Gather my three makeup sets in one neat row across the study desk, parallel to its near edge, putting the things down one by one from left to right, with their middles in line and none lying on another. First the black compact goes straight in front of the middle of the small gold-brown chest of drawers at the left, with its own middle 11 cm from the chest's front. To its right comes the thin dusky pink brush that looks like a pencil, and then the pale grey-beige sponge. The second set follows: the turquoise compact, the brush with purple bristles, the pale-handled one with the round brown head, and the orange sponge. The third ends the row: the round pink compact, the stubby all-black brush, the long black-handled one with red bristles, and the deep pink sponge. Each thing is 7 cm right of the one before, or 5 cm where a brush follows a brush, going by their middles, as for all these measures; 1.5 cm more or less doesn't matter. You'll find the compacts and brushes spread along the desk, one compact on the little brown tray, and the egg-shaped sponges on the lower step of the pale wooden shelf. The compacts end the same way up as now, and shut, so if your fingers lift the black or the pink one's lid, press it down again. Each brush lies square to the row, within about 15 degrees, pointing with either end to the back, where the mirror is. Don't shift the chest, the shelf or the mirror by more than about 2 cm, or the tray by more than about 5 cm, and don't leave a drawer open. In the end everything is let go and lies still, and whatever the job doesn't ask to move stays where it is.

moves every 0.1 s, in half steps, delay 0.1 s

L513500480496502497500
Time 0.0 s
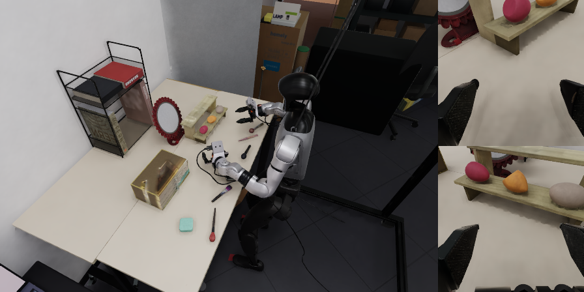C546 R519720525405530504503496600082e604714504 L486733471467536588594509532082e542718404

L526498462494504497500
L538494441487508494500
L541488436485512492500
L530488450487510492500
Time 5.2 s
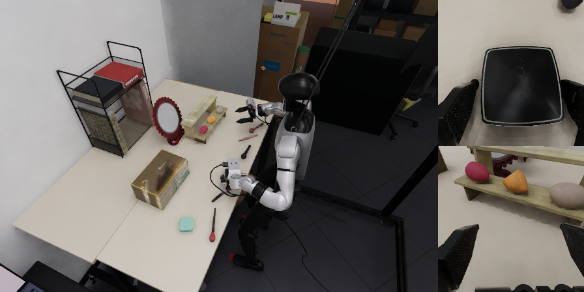C546 R519720525405530504503496600082e604714504 L512745442496569573600501505082e553707382

hold
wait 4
L500500500500500500468
L500500500500500500468
L500500500500500500480
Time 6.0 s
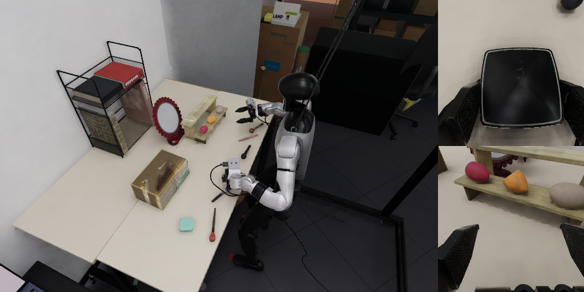C546 R519720525405530504503496600082e604714504 L512745442496568573600501505070e553707382

L500500500500500500482
L500500500500500500482
L500500500500500500482
L500482500
L500466500
L485454490502490500490
L471450481502482500490
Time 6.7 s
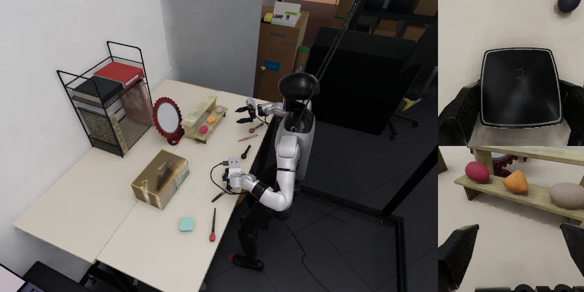C546 R519720525405530504503496600082e604714504 L512743442496569572600500506070e553707382

L456464469502470500490
L448476461500460502490
L442486458502454502490
L440490458502454502490
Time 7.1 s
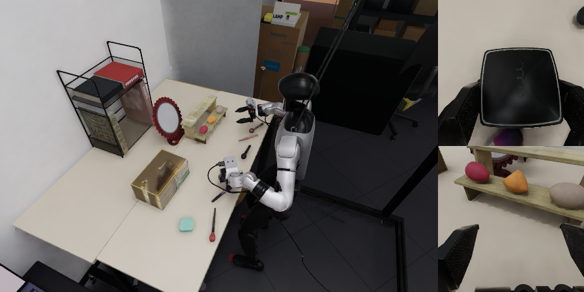C546 R519720525405530504503496600082e604714504 L505738437484569570597500523070e553706381

L440494456502454502490
L439496454500452502490
L441496454500452502490
L441498452500452502490
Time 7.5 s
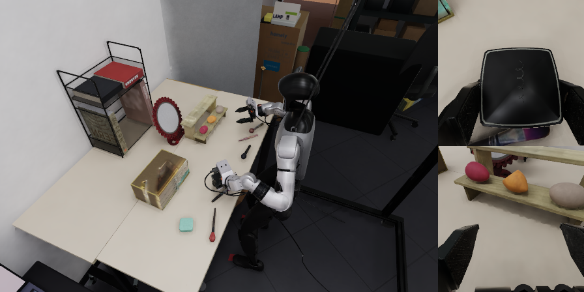C546 R519720525405530504503496600082e604714504 L496737429465569563588500548070e553708383

L441502452500454500490
L441502452500454500490
L441504450500452502490
L444506448500452502490
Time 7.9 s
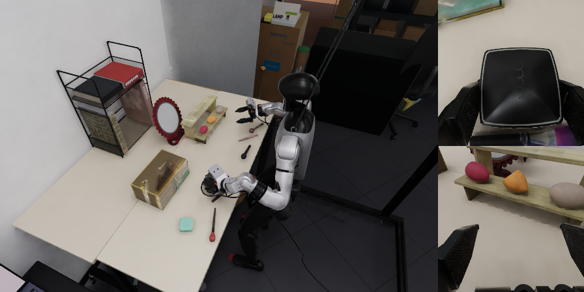C546 R519720525405530504503496600082e604714504 L487738422450569552572499570070e551711386

L444508446498452502490
L446508449496454501490
L462506461496468499490
L469508467498478500490
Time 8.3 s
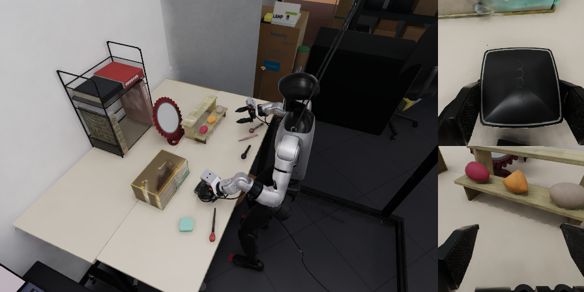C546 R519720525405530504503496600082e604714504 L478740415438569538551499586070e548714391

L471508469498486502490
L468506473497486504490
L471502477497490504490
L478498484497492504490
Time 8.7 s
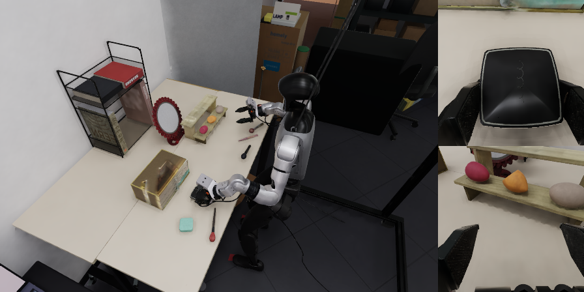C546 R519720525405530504503496600082e604714504 L474742411436570532543499590070e546714393

L485502490
L487504492
L489508494
L492510497
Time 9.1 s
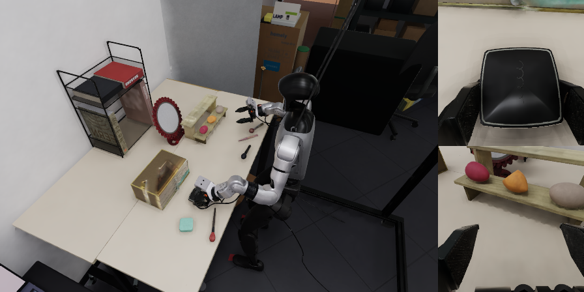C546 R519720525405530504503496600082e604714504 L472744409435570530541499591070e545715393

L494512497
L494506499
L496504497
L500504498
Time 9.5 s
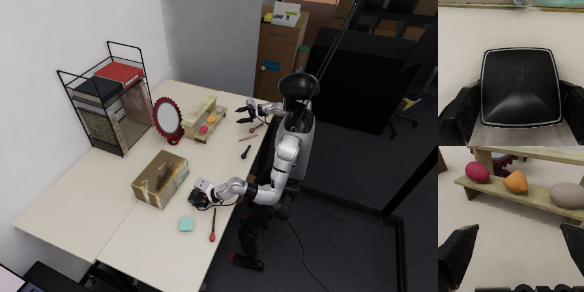C546 R519720525405530504503496600082e604714504 L471745409434569530541500591070e546715394

L500504498
hold
L500504498
L500504498
hold
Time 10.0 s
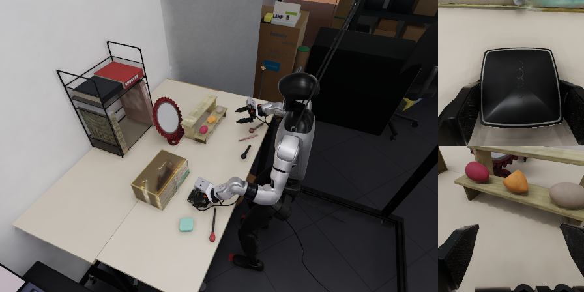C546 R519720525405530504503496600082e604714504 L471745409434569530541500591070e546715394

hold
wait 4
L502502498500500500514
L502502500500500500514
L502502500500500500511
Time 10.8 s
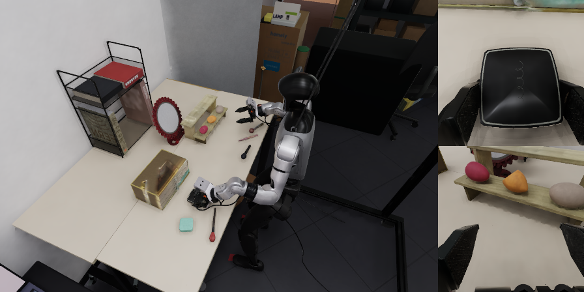C546 R519720525405530504503496600082e604714504 L471745409434569530541500591075e546715394

hold
hold
hold
hold
R486494522499500494500 L502482498
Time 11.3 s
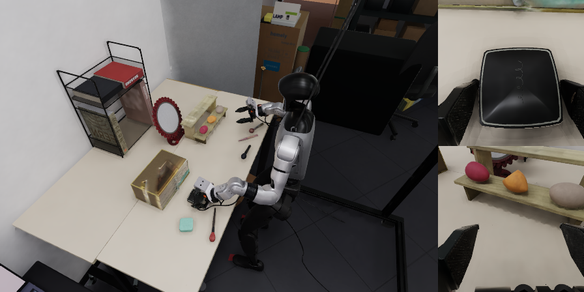C546 R519720525405530504503496600082e604714505 L471745409433568530541501591081e546715394

R473488542498502488500 L507464497
R461486563498504477500 L512448502502504500500
R461494569493506470500 L508432511503510505500
R470500560493504470500 L503434517503512507500
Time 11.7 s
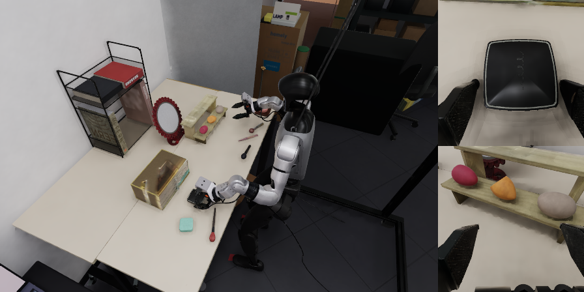C546 R513717532407537505503494600082e596711512 L474742407436572528541500591081e546714392

R471506556491504468500 L511448534503520507500
R466502559491504466500 L520460554503530507500
R468502558493506468500 L519468556501532506500
R471516552494506475500 L526474565501540504500
